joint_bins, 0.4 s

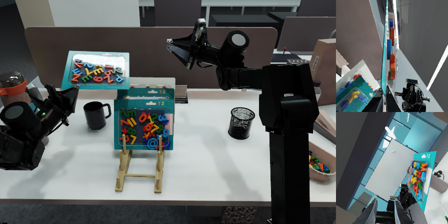R joints 10 118 95 60 -70 95, 468 -62 374, 12 97 22, 50 13 -86, 21. L joints -1 84 27 76 23 -82, 396 220 264, 87 -40 28, -36 -13 93, 2. Camera -212 -47 581, 84 -1 -55, -1 -100 0

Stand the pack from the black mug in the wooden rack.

128 128 128 128 128 128 64 124 126 130 132 146 131 0
